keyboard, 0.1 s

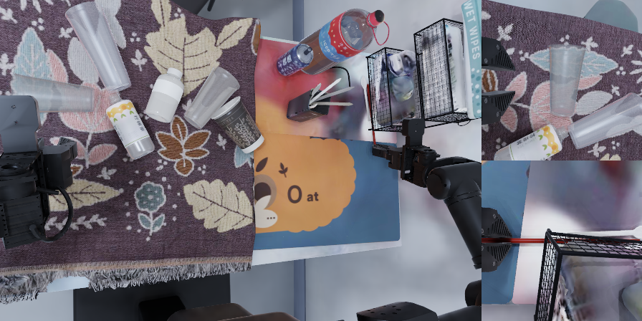R 846 838 99, 23 93 27, 96 -27 11, 6. L -89 700 61, -3 95 31, 100 0 9, 27. Camera 859, 39 92 5, 92 -39 0

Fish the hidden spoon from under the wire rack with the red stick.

R> d2 q2 x6
